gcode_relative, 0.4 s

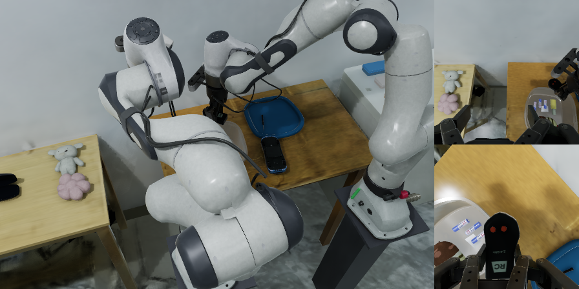R 451 113 127, 2 -1 -100, 70 -71 2, 44. L 354 361 413, 50 0 -87, 2 -100 1, 87. Camera -513 416 1164, 61 -19 -77, -30 -95 0

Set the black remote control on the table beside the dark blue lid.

T1 G91 G1 X29.5 Y-24.1 Z-0.6 A0.2 B0.1 C-9.6 S4.5
T2 G91 G1 X0.0 Y0.0 Z0.0 A0.0 B0.0 C0.0 S87.8
